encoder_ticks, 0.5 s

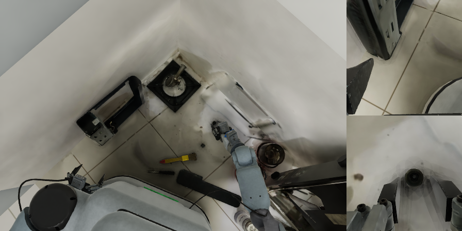R joints -52 59 -16 65 19 -11 -20, 443 -128 13, 43 48 -76, 74 -67 0, 36. L joints 163 -71 -39 -125 -19 -19 -4, 34 297 266, 70 0 -71, 0 -100 0, 101. Camera 202 10 1358, 15 6 -99, 37 -93 0
1454,2720,1868,2789,2259,1925,1823,36,3897,1238,1605,622,1832,1829,1999,101

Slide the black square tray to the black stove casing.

1449,2693,1873,2892,2265,1847,1829,38,3897,1238,1605,622,1832,1829,1999,101
